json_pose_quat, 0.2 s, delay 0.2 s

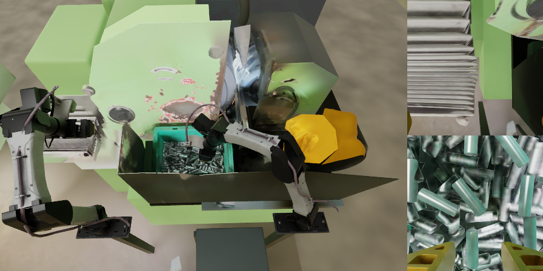R 284 -10 83, 7 30 -95, 99 -13 3, 32. L 274 444 304, 48 0 -88, 1 -100 1, 94. Camera -186 -12 973, 54 0 -84, -2 -100 -1
{"right": {"position": [0.284, -0.010, 0.083], "rotation": [0.090, -0.742, -0.652, -0.127], "gripper": 0.032}, "left": {"position": [0.274, 0.444, 0.304], "rotation": [0.003, 0.969, 0.004, 0.246], "gripper": 0.094}}

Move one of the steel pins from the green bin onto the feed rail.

{"right": {"position": [0.281, -0.016, 0.071], "rotation": [0.089, -0.747, -0.649, -0.114]}}
